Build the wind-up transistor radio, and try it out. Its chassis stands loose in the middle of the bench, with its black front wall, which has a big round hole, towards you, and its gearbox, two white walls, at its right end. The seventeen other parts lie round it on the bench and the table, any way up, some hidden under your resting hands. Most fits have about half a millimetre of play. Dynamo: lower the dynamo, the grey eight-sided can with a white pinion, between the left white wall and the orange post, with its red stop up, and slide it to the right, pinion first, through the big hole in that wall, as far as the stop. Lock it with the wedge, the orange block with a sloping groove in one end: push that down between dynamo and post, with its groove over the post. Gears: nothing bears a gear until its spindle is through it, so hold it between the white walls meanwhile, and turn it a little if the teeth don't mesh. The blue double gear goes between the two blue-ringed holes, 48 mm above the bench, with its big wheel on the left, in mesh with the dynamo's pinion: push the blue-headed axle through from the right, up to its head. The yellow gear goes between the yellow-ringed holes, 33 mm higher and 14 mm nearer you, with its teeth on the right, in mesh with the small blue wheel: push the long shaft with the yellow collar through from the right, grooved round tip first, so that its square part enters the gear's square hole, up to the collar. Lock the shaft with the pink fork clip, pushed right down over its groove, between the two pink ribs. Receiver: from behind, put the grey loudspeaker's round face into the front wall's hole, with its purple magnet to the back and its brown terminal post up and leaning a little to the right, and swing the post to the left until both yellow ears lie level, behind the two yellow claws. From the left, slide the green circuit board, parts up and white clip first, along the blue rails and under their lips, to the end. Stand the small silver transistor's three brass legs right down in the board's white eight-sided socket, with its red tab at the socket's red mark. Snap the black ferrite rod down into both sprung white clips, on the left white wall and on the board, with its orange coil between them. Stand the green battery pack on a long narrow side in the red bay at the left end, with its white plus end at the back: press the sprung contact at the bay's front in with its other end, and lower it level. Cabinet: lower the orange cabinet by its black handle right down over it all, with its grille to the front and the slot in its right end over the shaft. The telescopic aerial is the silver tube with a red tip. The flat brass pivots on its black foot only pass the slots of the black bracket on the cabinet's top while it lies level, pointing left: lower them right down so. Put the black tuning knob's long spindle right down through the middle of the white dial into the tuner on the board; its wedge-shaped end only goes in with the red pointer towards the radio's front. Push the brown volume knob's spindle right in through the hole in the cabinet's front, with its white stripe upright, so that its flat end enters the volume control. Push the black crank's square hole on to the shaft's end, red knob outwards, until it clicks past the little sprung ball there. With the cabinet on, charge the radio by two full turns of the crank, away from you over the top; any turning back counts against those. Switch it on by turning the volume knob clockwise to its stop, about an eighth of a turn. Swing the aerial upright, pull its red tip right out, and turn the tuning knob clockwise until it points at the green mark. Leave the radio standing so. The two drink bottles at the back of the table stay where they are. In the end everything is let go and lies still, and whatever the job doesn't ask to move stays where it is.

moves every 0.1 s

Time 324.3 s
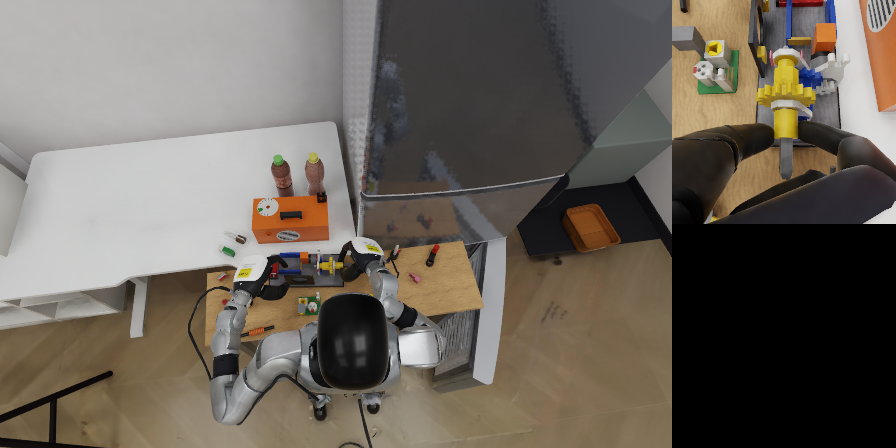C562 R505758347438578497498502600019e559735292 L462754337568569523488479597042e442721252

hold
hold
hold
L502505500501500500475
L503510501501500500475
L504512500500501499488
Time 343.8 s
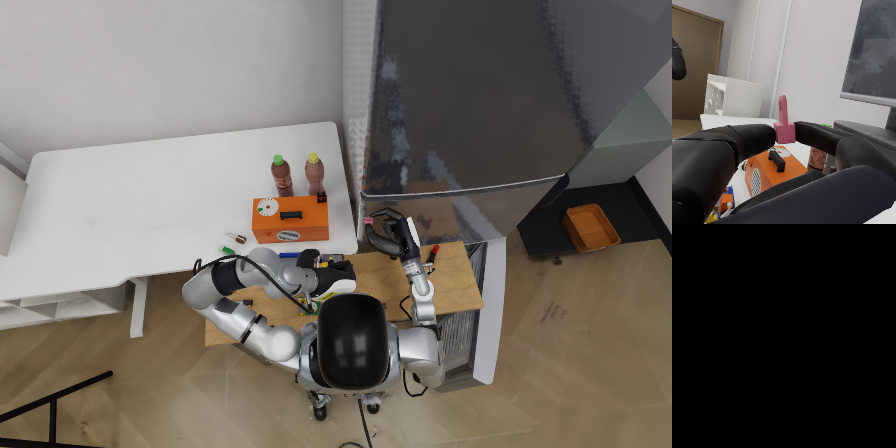C562 R524715361409473531537482591013e559737273 L491708333486560579575558468034e436672302

R502497500500500502492 L500500500
R501496499 L500500500500500500500e499496496
R500496499 L500501500500500500500
R499495499501499502492 L500500502500500500500
R500494499 L501498505
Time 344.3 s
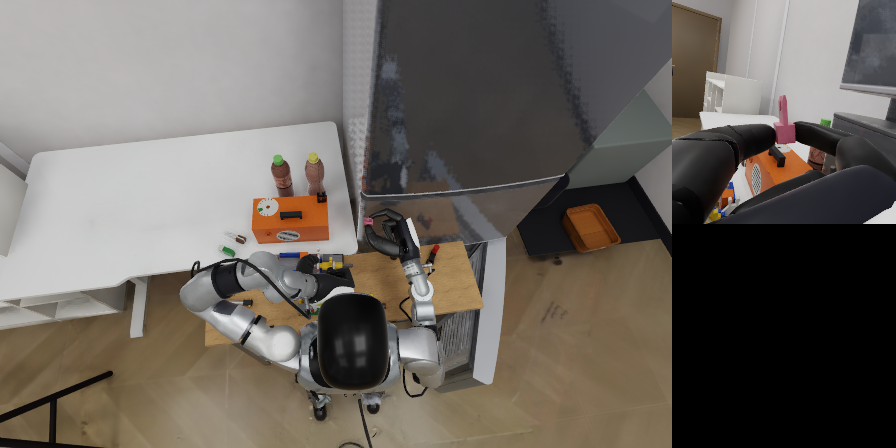C562 R524717362409474532537483591013e558737272 L491711329487563577572559464034e435672300

R501493499 L500495507
R501493499 L500495508501498499500
R501493499 L501494508502497499500
R501493499 L501494509502497499500
R501493499 L501494508501497498500
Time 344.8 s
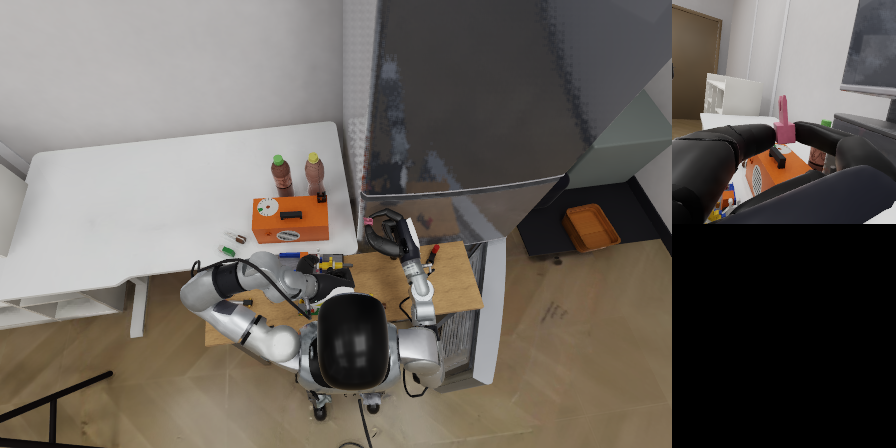C562 R524717361409473532537483591013e559737272 L491711330487563577572559464034e435671300

R501495499 L501495507501498498500
R501496499 L500496505
R500497500 L500497503
R500498500 L500498501
hold
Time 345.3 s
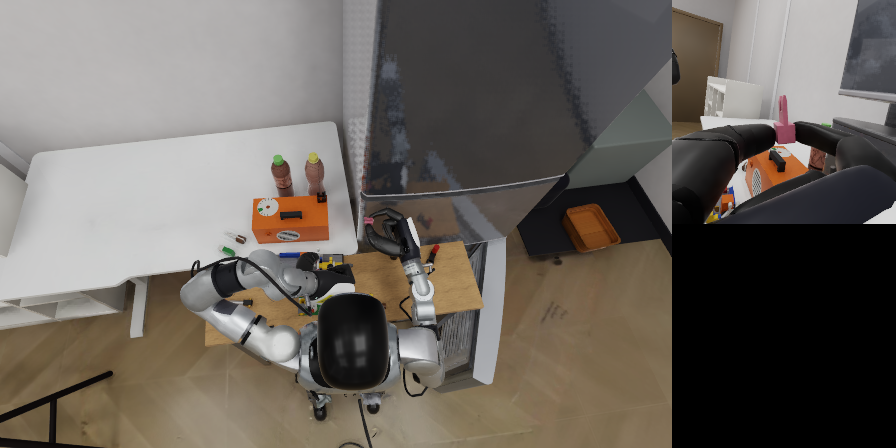C562 R524716361409472531537483591013e559737272 L491710331486562577573559466034e436671301

hold
hold
R501504500495499506492 L504510494501506506500
R503509499490498512492 L509521488502512511500
R503513499486496517492 L510526488502514513500
R502516499485495518492 L507524492501511512500
